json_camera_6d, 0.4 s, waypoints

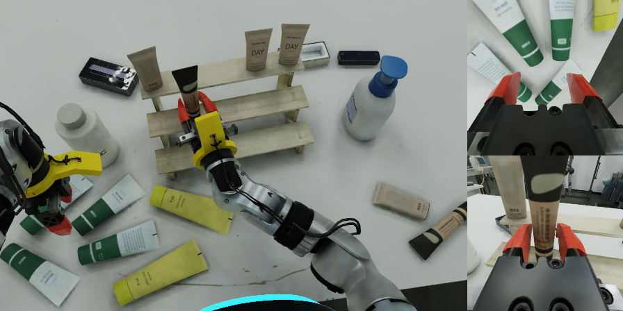R -70 -90 591, -39 -83 40, 92 -36 15, 28. L -261 91 561, 7 62 78, 30 73 -61, 56. Camera 639, 0 -41 -91
{"right": {"position": [-0.070, -0.090, 0.591], "rotation": [-0.016, -0.425, -0.905, 0.920, -0.361, 0.153], "gripper": 0.028}, "left": {"position": [-0.261, 0.091, 0.561], "rotation": [0.951, -0.278, 0.135, 0.300, 0.734, -0.609], "gripper": 0.056}}

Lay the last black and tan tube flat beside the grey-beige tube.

{"right": {"position": [-0.068, -0.093, 0.580], "rotation": [-0.003, -0.429, -0.903, 0.921, -0.352, 0.164], "gripper": 0.017}, "left": {"position": [-0.261, 0.090, 0.561], "rotation": [0.952, -0.278, 0.127, 0.295, 0.733, -0.613], "gripper": 0.055}}
